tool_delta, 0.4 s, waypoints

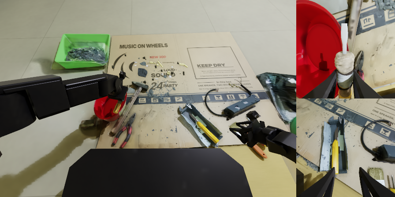R 393 584 186, -36 75 56, 84 -1 55, 43. L -147 604 351, 9 99 8, 96 -6 -29, 26. Base. Camera 757, 0 86 50, 100 1 0

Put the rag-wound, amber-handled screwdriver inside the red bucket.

R501500501500500501501 L500501500500500500490 B503519500
